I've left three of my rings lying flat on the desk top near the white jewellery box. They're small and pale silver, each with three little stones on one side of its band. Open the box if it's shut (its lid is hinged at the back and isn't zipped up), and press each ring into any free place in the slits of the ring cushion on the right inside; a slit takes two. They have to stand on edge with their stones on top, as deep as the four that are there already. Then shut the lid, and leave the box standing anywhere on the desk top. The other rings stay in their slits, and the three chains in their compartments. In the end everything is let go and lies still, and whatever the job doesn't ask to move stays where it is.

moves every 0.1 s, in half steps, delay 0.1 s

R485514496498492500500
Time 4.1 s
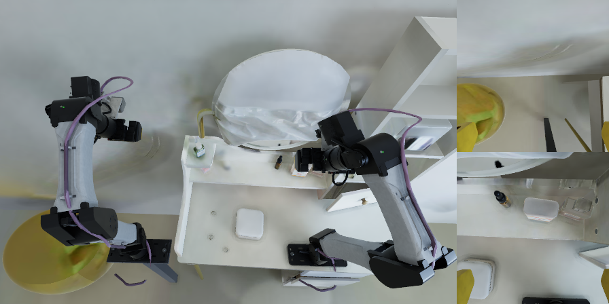C555 R571653342500588548600500499094 L420654369501588547600501496095

R469528491494486499500
R453546483490478500495
R440554475490472502495
R440554473491472504494
R441554469493474504494
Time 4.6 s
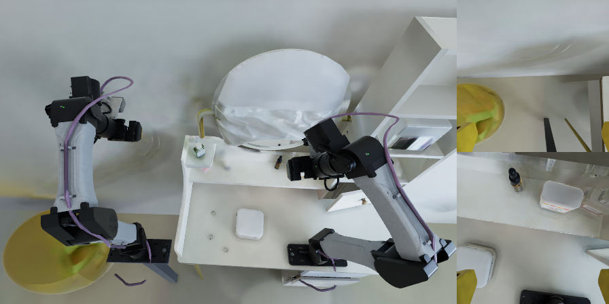C555 R564661339496591541599498513089 L420654369501588547600501496095

R442552467493474504494
R444556464493474504494
R461536476495484505494
R464538472495484503494
R465542465495482503494
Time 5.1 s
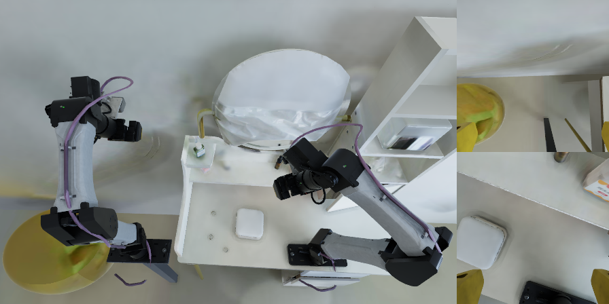C555 R555672332490594533595499532079 L420654369501588547600501496095

R459558450492474500494
R471542464492484502495
R475540463494484501494
R476544459494482501494
R476560444491474498494
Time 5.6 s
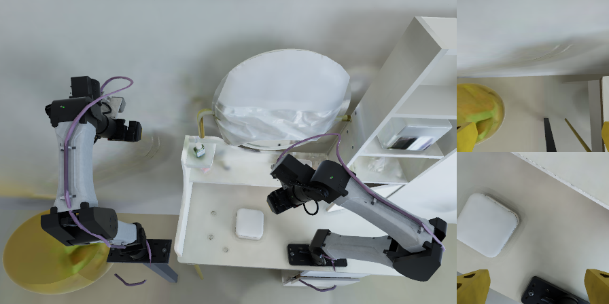C555 R549681324487596527588499547069 L420654369501588547600501496095

R484544459492484500500
R486544458494484499494
R489546453494482499494
R491562438491474496495
R495546456493484498500
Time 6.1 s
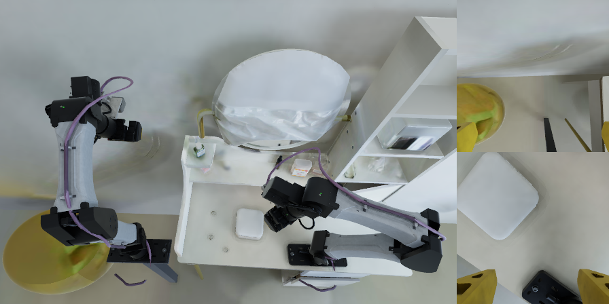C555 R546692314487597519579499561059 L420654369501588547600501496095

R498546459493484498494
R499544461495486497495
R502550456493482496495
R503544460495486495500
R500526475496494499500
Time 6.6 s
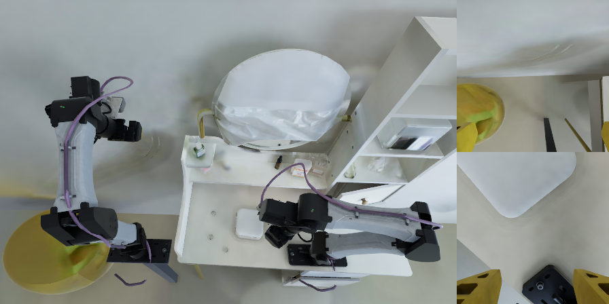C555 R547702305489599513569498573052 L420654369501588547600501496095

R495524487
R492524494499500502500
R492528494
R494526493
R493522496
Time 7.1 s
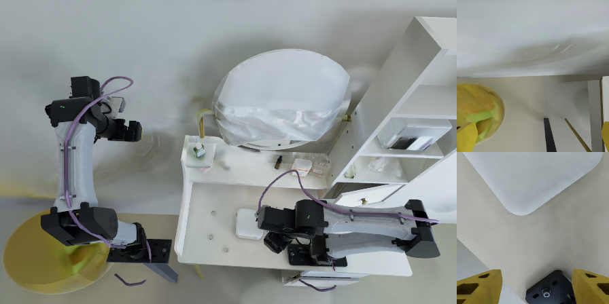C555 R546707303488599512566499575051 L420654369501588547600501496095

R495522495498500499500
R495522495
R497522495
R499516494
R501510494
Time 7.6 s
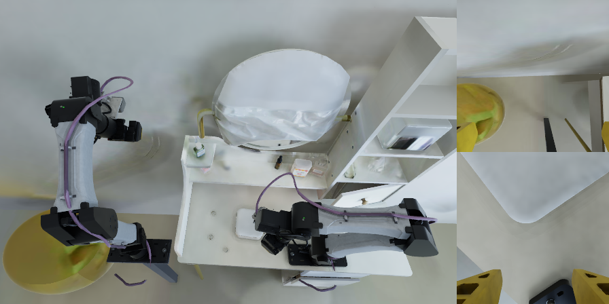C555 R544711303488599511566500575051 L420654369501588547600501496095

R501506496
R505506497
R505506497
R507506496
R507506496
R507506496
R507506496
R507506496
R507506496
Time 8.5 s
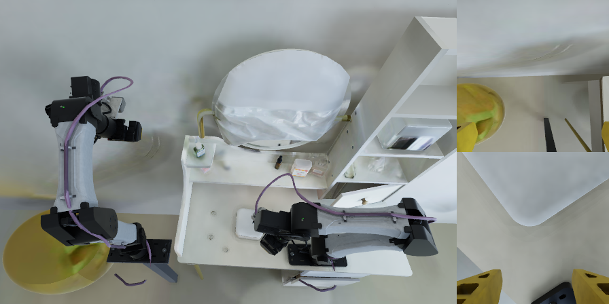C555 R544711303487599511566500575051 L420654369501588547600501496095

R505504497
R504504499
R504502499
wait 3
R497518503 L522506490497502497500
R491534504 L545512481497504495500
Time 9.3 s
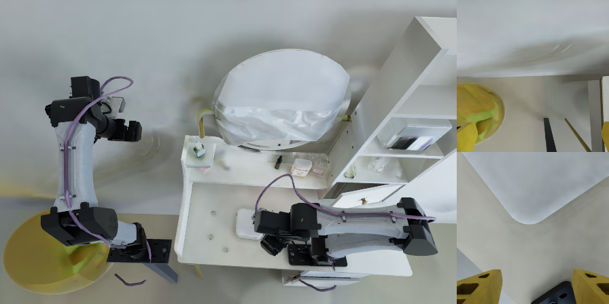C555 R544712302488599511566500575051 L421654369501588547600501496095

R487542507 L566520466492506492495
R482538509500502502500 L573518453491502490495
R475530508 L570516450493500489494
R475522514501502506500 L566520441489498488494
R478518518501502506500 L561526436487498489494
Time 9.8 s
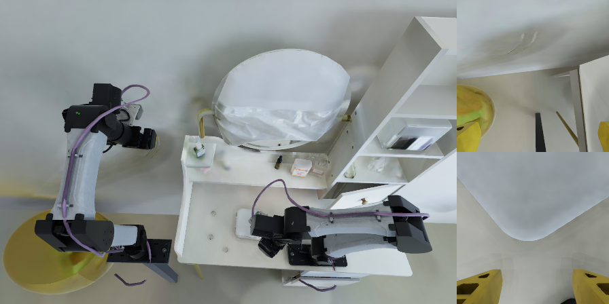C555 R543720302492599510566498575051 L435658363509589544599496488088

R479514522501500506500 L558528434485496489495
R481510525 L554530427486496491494
R484504527 L549532424484496494494
R484498529 L543532422484496494500
R485488524 L536534419483496496494
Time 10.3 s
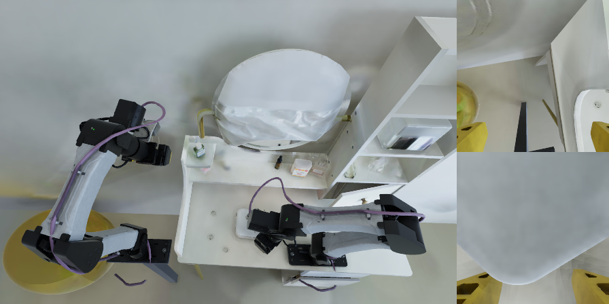C555 R541722306491599510568499573051 L448663351517592536598489482078

R485480522503494503500 L530538419483496496495
R482470519503494503500 L527538417483496498495
R484466518 L521542419482496500494
R488464519 L518546420482496502494
R486462520 L514550422482494502494
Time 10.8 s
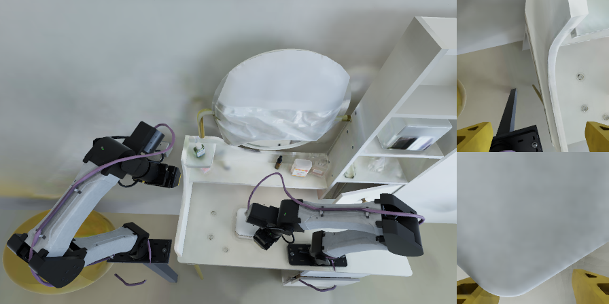C555 R540720309491599510567499574051 L457670335521594527596485477069

R487460524503498505500 L515556426483494504494
R490456525503498505500 L516558432483496506494
R490456527506498507500 L520560439483496508494
R489452531509498510500 L530560454486496510494
R490450535511498512500 L539560464490494509494
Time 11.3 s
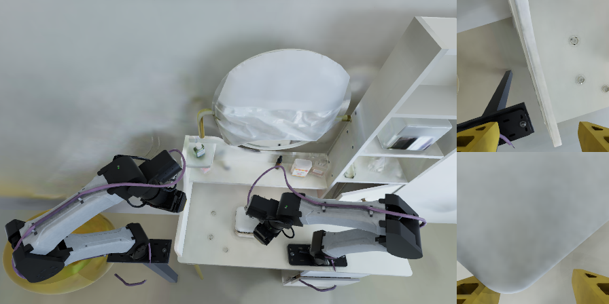C555 R540715311491599509567500574051 L463681320520597514595485471059

R491448539513498513500 L545562473490494509494
R490448546519500518500 L554564485492494510494
R492450551522500521500 L560562494494496510494
R492450560527502524500 L565560498496496507494
R492456562528508524500 L563564497498498507494
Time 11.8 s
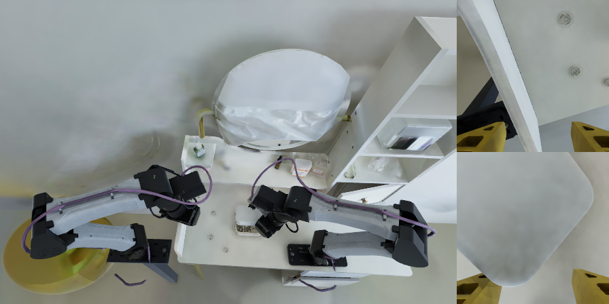C555 R540709316483598513568502573051 L474694315513599506594490468048

R490462562530512523500 L560564494497498505494
R492468562532516523500 L558566492497500505494
R495474565534522523500 L553570489497500505494
R497476564534526523500 L548574486497502505494
R496478559532526521500 L536564485497502505494
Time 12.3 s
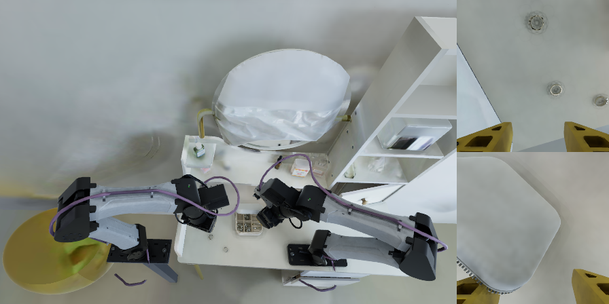C555 R540705324473592528574501567051 L486708313509600503593493465038

R497478563534532521500 L527568485497502503494
R498478568536538522500 L522572482498502500494
R504478575536544522495 L513554485499502502495
R507478581536548522495 L506530490
R517476568529542518500 L503508497
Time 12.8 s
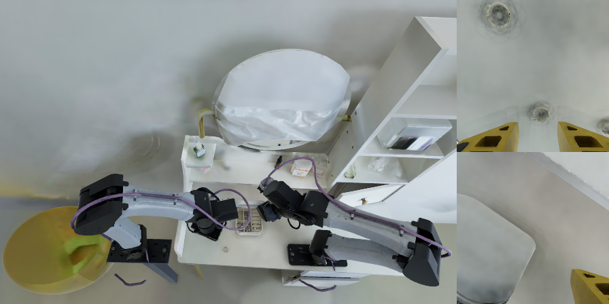C555 R541705332472584547585498553048 L491720310507600502592494461029

R525474554522532513500 L495502497
R536472530513522509500 L491504496
R546472513507514504500 L486504495497496505500
R545470489499502496495 L486504495497496505500
R540476470488490486495 L486504495498496507500
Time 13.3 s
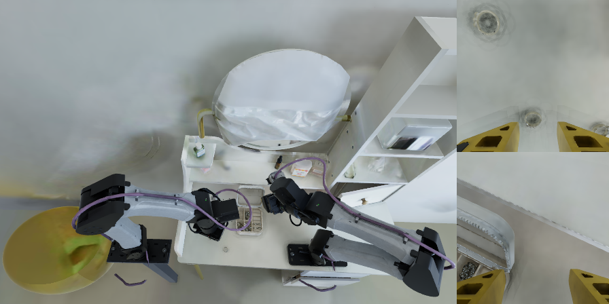C555 R547703338476578557592500539046 L493721310509600503592492461029

R530478456479478480494 L485504496498496507500
R526474453476470479494 L485504496498498507500
R524480453472466480494 L485504496498498507500
R521490452468464479494 L485504496498498507500
R517494453467462481494 L485504496498498507500
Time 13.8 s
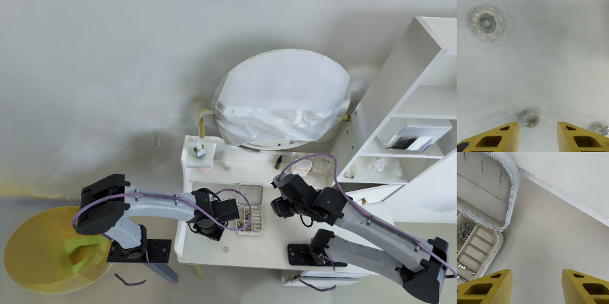C555 R552700331479588543587497549036 L493721310510599503592492462029

R513492452466460486494 L485504496498498507500
R509490451463460491494 L485504496498498507500
R505484452464460494500 L485504496498498507500
R500478451463458501495 L487504497
R498474449462458505500 L491502498
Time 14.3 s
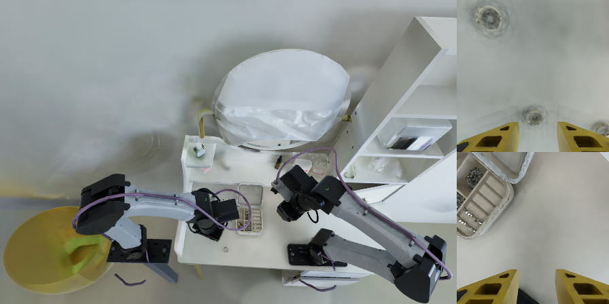C555 R555700323482597517576503565026 L492721310508600502592493462029

R494470448462460511494 L494502499
R492466449461462516500 L496502499
R492470459470470513500 L496502499
R490468465475474516500 L496502499
R488470468478476518500 L496502499
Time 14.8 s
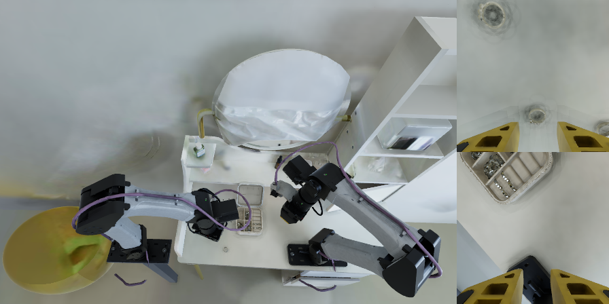C555 R555696317477597492563521575020 L492721310507600502592494462029

R489468472478480518500 L496502499
R488470476481482517500
R486478483483484516495
R483484490484486518495
R480490495484488518500
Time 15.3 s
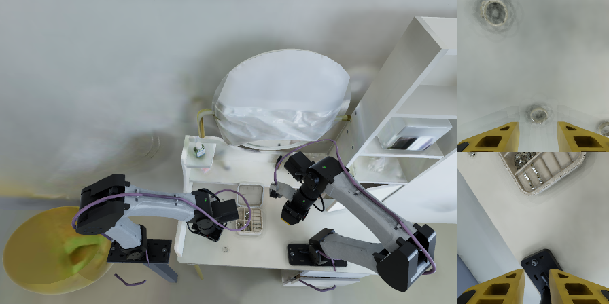C555 R553694313472593478555534576017 L491721310507600502593494462029

R479490499488490517500
R483488498491490514500
R487486497497494513500
R491484498498496511500
R492484500500496510500
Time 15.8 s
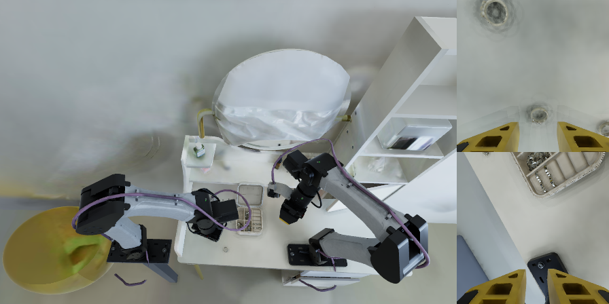C555 R551694313468590471550542576016 L491721309507600502593494462029

R494486499500498508500
R494486499500498508500
R494486499500498508500
R494486499500498508500
R494486499500498508500
R494486499499498506500
R494486499499498506500
R496488499
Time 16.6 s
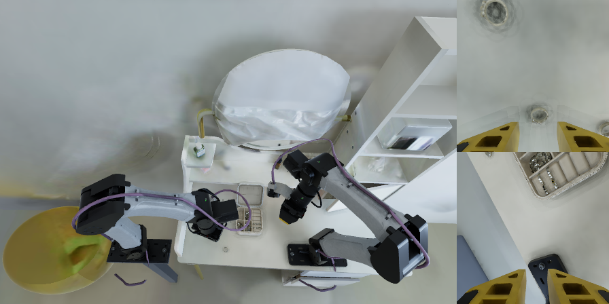C555 R551694313467590471549543576016 L491721309507600502593495462029

R498488499
R498490499
R498490499
R498490499
R498490499
R497490497
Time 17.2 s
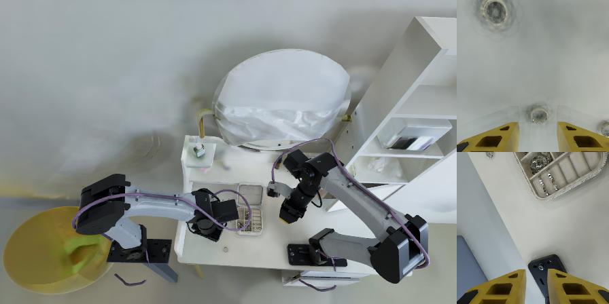C555 R551694313467590471548543576016 L491721309507600502593495462029

R497492497
R499494496
R499496496
R500496498
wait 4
L502502500502508500500
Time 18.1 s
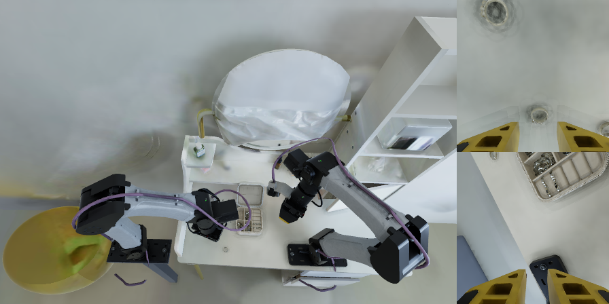C555 R550693313466589470547544576016 L491721309507600502593495462029

L504504501502518500500
L506508501502532500500
L510508500504542499500
L514510499503548497500
L516510498503552497500
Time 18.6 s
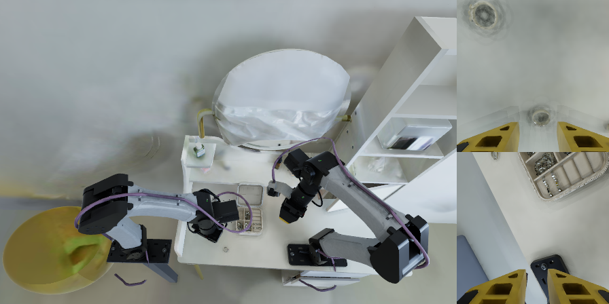C555 R550692313466589470547544576016 L491722309505600501588496452029

L514510499503544497500
L512510499502538500500
L508512500500526502500
L504514499500518502500
L504514499500510502500
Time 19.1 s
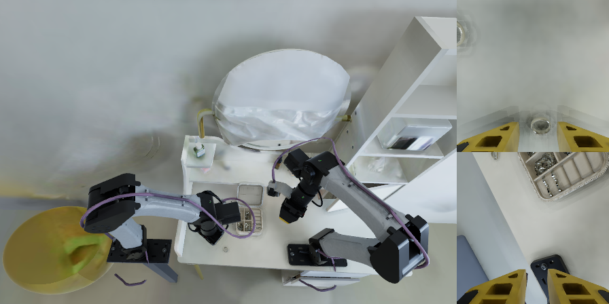C555 R550692313466589470547544576016 L491725309503600501576498435029

L504512499500508502500
L504508499500506502500
L506504499
L506504499
L506504501
L506504501
L506504501
L506504501
L506504501
L506504501
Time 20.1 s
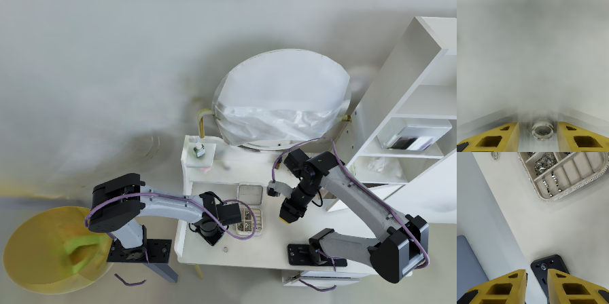C555 R550692313466589470547544576016 L491726309501600501575500433029

L506504501
L506504501
L506504501
L506504501
L506504501500502498495
L506504501500502498495
L506504501500502498494
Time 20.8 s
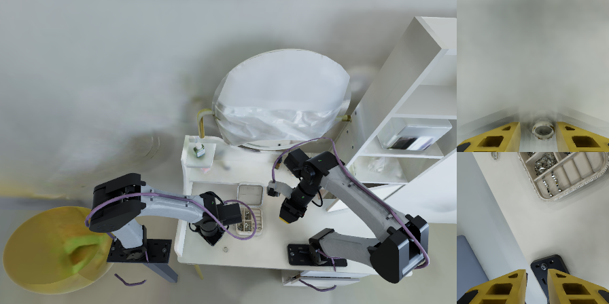C555 R550692313466589470547544576016 L491726309500600501574500433026

L506504501500502498494
L506504501500500498494
L506504501500500498494
L504504501500500498494
L504504501500500498494
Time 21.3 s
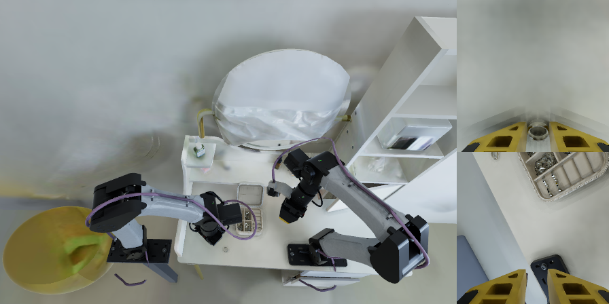C555 R550692313466589470547544576016 L491726309500600501574500432016

L504504499500500498494
L504504499500500498495
L504504501500500498495
L504480501505508497507
L507458502510516498500
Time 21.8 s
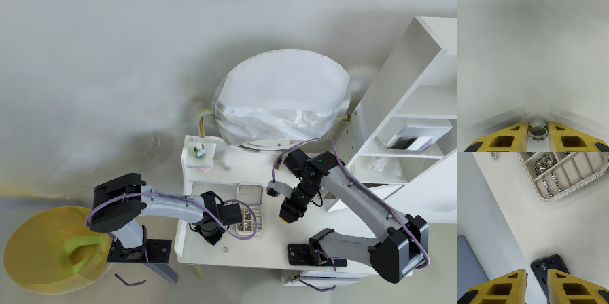C555 R550692313466589470547544576016 L491726309500600501573500432015

L516446506518528498500
L529434516525538494500
L539440525531544492500
L542450529534546494500
L544458530536548495500
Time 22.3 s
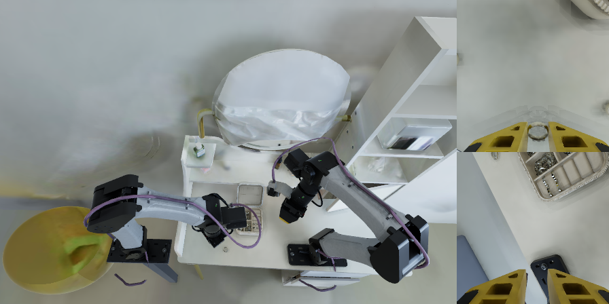C555 R550692313466589470547544576016 L495721309501600509559507420015

L547462532536548497500
L551466531537548501500
L555466530539548501500
L558462527539548501500
L558458527541548498500
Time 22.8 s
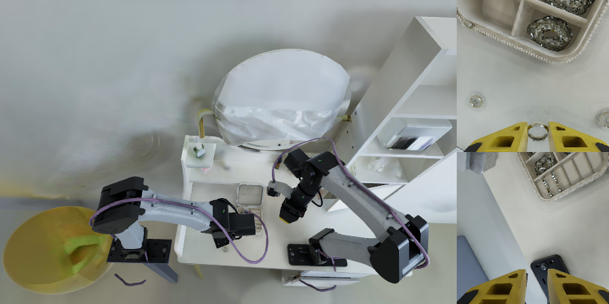C555 R550692313466589470547544576016 L502717311505596527532524408015

L561456524541546498500
L563454524541546500500
L566452519541544500500
L568450518543544500500
L565446515544544502500
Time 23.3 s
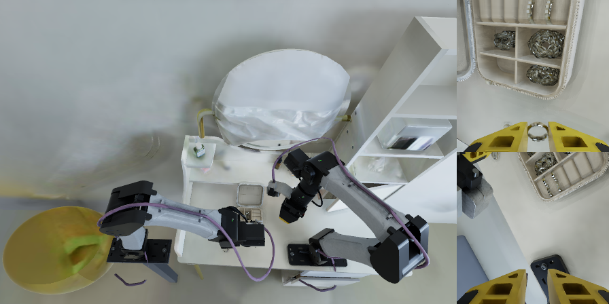C555 R550692313466589470547544576016 L511713313511589543503543410015

L567444513546542501500
L568442510546540503500
L566440509546540503500
L565438505546538503500
L562436501548538505500
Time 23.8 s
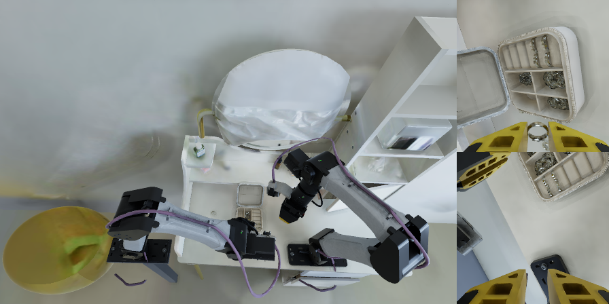C555 R550692313466589470547544576016 L521708312520579558476562425015

L565432497548536505500
L565432495548534505500
L562434491549532507500
L557436490549532509500
L551452490548530513500
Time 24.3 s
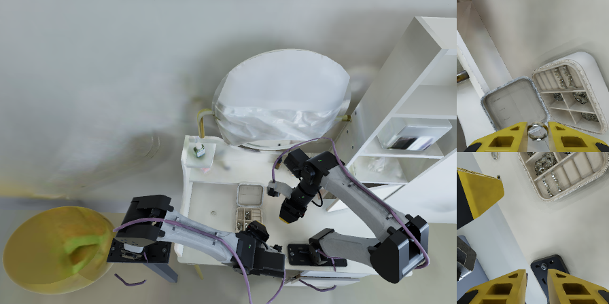C555 R550692313466589470547544576016 L531701309530565570454574451015

L547466491545530516500
L538496497540530521500
L533520500533528527500
R490494502495494497500 L524512505538540546500
R479488505490486494500 L514502505543550568500
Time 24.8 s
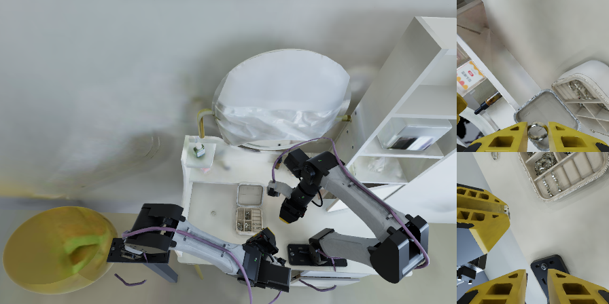C555 R550692313466589470547544576016 L537704306535555576433571480015

R464486505483478490500 L510486506548560581500
R456490498480474486500 L509478504552566588500
R464504486483478488500 L507480504550564589500
R474514478487484489500 L505482505547558581500
R485518473490492492500 L505480505542550570500
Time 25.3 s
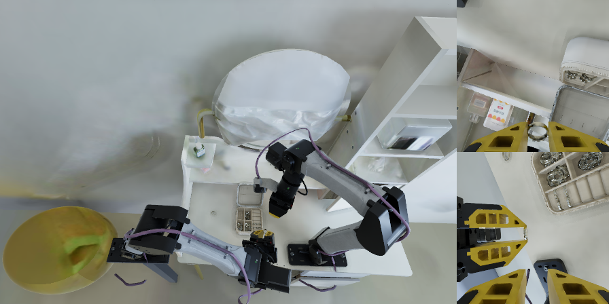C555 R543691316475588458540548578016 L537705306535554577407528524015

R488518476493496496500 L503480505530534546500
R493520481495500497500 L503480505520520524500
R495522481495502497500 L503482505513510509500
R497522480495502497500 L503482505509504502500
R495522481 L503480505507500496500
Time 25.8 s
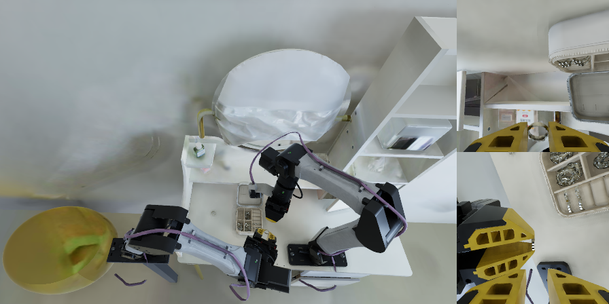C555 R541694313479587456538549578016 L538705306536553576410499543015

R495520481 L501480506505500495500
R498514482 L501480506505498495500
R499508486 L501480506505498495500
R500504490 L501480506505498495500
R502504489 L501480506505498495500
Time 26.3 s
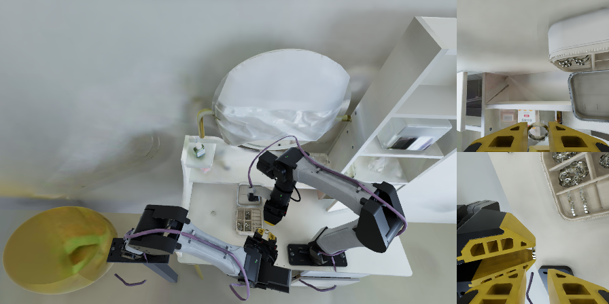C555 R540696312479587455539550578016 L538705306536553577410499544015

R503504489 L501480506505498495500
R503504487 L501480506505498495500
R503502487 L501480506505498495500
R503502487 L501482504505498495500
R503502487 L503484503
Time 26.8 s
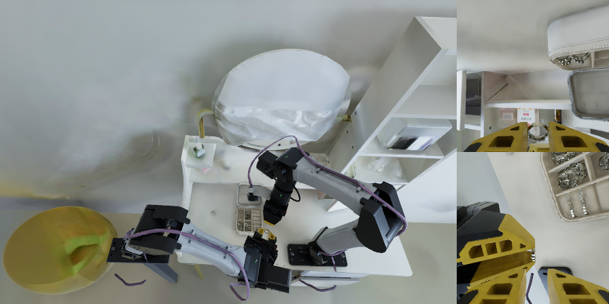C555 R540696312479587455539549578016 L538705307536552577410498543015

R503502487 L502486501
R503502487 L502488500
R503502489 L502488500
R502500493 L502488500
L502490500
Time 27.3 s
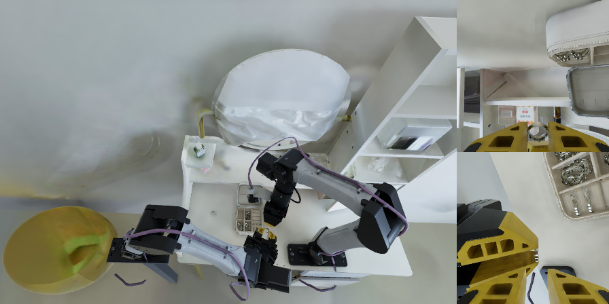C555 R540697310479587455539550577015 L538704307536551578410498543015

L502490500
L502490500
L502490500
L502490500
L502490500
L502490500
L502490500
L502492500
L502492500
L502496500
hold
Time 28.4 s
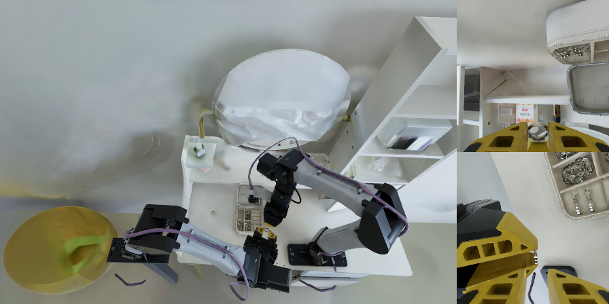C555 R540697310479587455539550577015 L538703307536551578410499543015

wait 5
R497506497500500498495
R497512495500500498495
R494516493
R493514498 L500498500
R492514500
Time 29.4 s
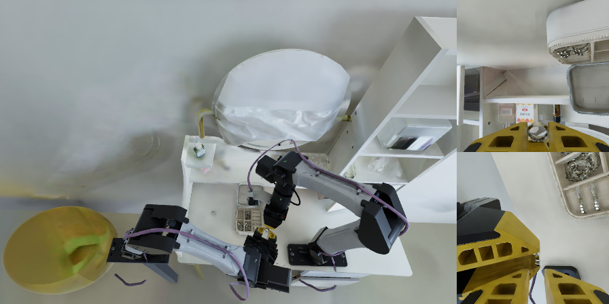C555 R540698308480586454539550577011 L538703307536551578410499543015

R492514500
R494514499
R494508499
R494504501
R495502503502500501495
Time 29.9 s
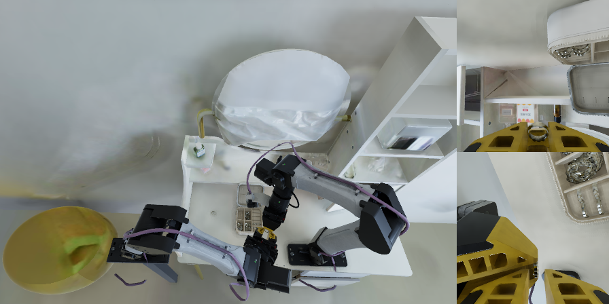C555 R539700308480587454540550577011 L538703307536551578410499543015

R497502503500500500495
R497502503500500500495
R497502503
R497502503
R497502503
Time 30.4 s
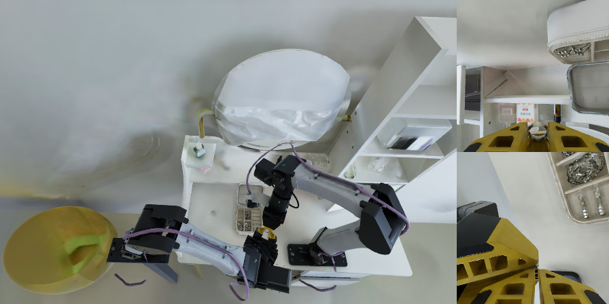C555 R539700308480587454539550577003 L538703307537551578410499543015

R497502503
R497502503502500500507
R499502502
R499502504
R499502504
R499502504
R499502504
R499502504
R499502504
R499502504
R499502504
R499502504
R499502504
R499502504
R499502502 L500500500500500500514
R500500502
L500500500500500500512
R505498497
R507498496 L500504498
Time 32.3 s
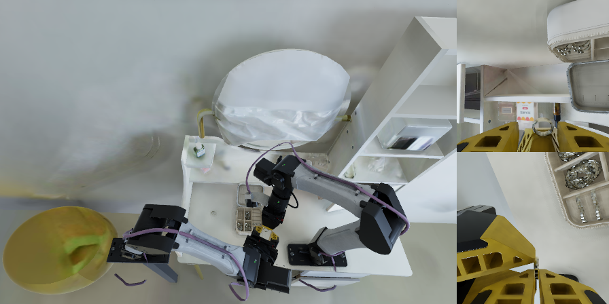C555 R538701308479587455539550577003 L538702307537550578410499543030

R507498496 L500504498
R507498496 L500504498
R507498496
R507498496
R507498496
R505498495 L495496487
R505498495 L488488476
R503498495 L483480465497496495500
R503498497 L477474458493492489500
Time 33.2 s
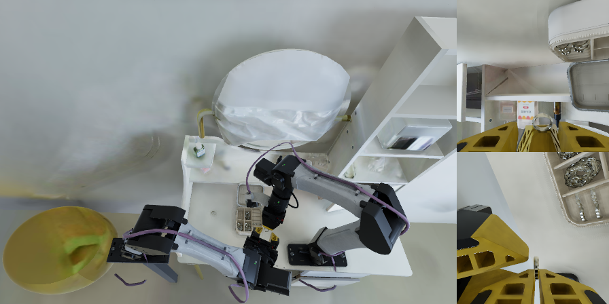C555 R539701308480587455540549577003 L538702305537550578410500543031

R503504503508492498500 L478476468489484478500
R504510509516488496500 L476480479485478471500
R503516520528480497500 L479486491484472467500
R500518533539474499500 L482488492483470463500
R496518542547470499500 L487490491482470461500
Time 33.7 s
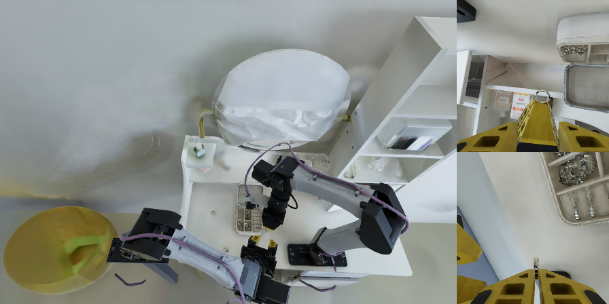C555 R539702309485590460536543583003 L535698299538551577408516534031

R495518548549470500500 L487494491482472461500
R490516552551470500500 L488496493482472461500
R487514555553472499500 L488496495480472462500
R481516556553472499500 L490494494480472460500
R476516555550474502500 L492494492482472461500
